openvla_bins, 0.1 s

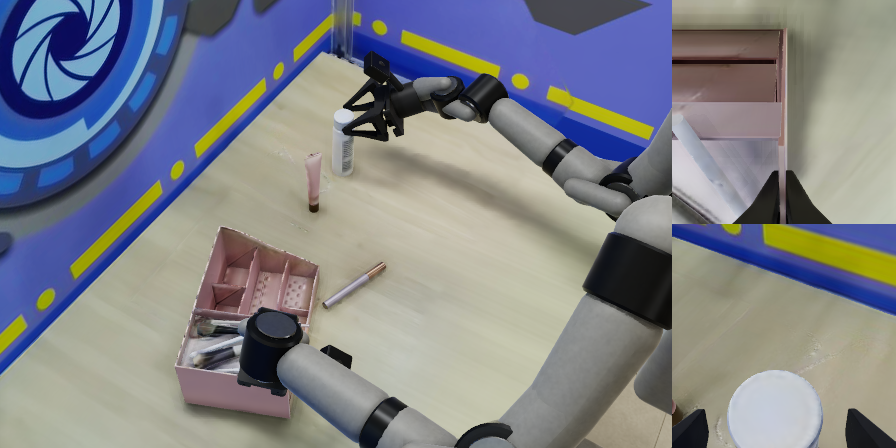R 24 -187 1437, -90 25 35, 4 -77 63, 57. L -103 220 1139, -18 59 79, -16 78 -61, 2. Camera 1133, 1 -63 -78

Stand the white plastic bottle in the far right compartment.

128 127 128 128 128 128 148 128 128 128 128 128 128 0
